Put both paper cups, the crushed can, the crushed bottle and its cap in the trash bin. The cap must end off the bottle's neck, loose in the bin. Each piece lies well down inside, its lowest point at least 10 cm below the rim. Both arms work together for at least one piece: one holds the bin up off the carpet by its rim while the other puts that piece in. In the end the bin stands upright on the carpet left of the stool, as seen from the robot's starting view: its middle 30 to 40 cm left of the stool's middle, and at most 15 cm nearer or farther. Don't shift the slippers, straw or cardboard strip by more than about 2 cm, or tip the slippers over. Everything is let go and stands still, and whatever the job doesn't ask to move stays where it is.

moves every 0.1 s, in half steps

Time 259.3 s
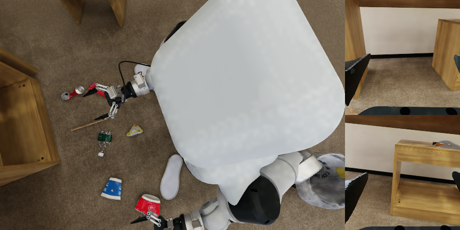C580 R418668288410494458459489590098e568665356 L465672173403501477477502597100e613664241

R493506508501504498500 L499514497499500496500
R486514516501508498500 L499530496497500490500
R472530537503518497500e474510525 L502566488495502477500e529482432
R460546553505524493500e465514532 L504596484493502468500e536476407
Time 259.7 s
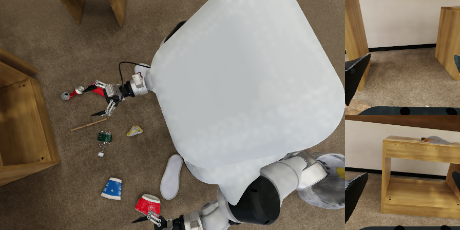C580 R414672294405497468468489594098e566667356 L465681171403511477478508597100e615663234

R455560560508528490500 L512620483487504459500
R451564578508536490500 L521632478486502457500
R454562586507540492500e471536487 L531634473482502455500e512484430
R460560588507542492500e460536498 L537630475479502457500e510484429
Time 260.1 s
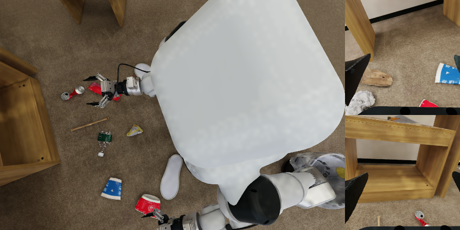C580 R404685312400504495494484599098e561673353 L469707166411537475484526595100e618660221

R470558578510540491500 L548630483477506458500
R475556580510542491500 L555628488476506460500
R486556582508546488500e464540470 L570626489474508461500
R492554582510546489500e454540479 L577620493474512465500
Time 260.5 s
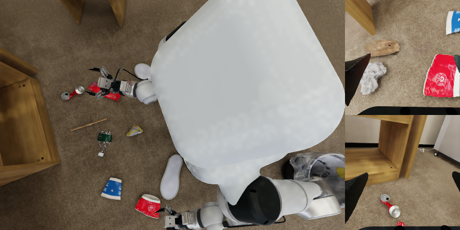C580 R401696331405511528525476594098e554681346 L481732163422555470500547588100e620657213

R498548570512542490500 L591612496474514467500
R507552570513546488500 L597604501472516471500
R514554560512546485500e450540455 L608594507473520473500
R519556554512546483500e440538466 L617588510476522477500
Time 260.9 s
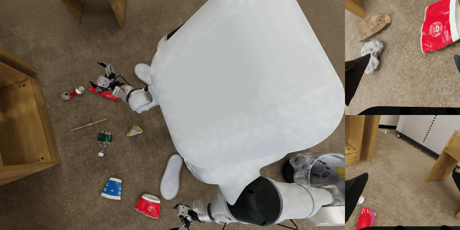C580 R404706346422515560552463577098e546689337 L500751163429563467521563575100e623650210

R515556529515534482500 L624574515480522480500
R506540506508516490500e467516490 L579544511490512488500e513470500
R509544503507514487500e467514499 L580540514490514488500
R508538503509512486500 L600534523489522490500
